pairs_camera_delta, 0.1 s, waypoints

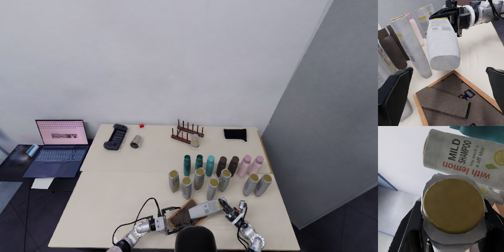R 151 365 862, -66 -65 38, 5 46 88, 36. L -42 421 817, 96 -15 22, 23 88 -41, 75. Camera 1009, 2 -69 -72

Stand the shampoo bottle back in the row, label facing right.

R: position x=+34 y=-23 z=-9 rotation rx=+3.5 ry=+16.6 rz=-10.3 grip=-21 | L: position x=-15 y=+6 z=+0 rotation rx=+0.6 ry=-0.1 rz=-1.6 grip=+1
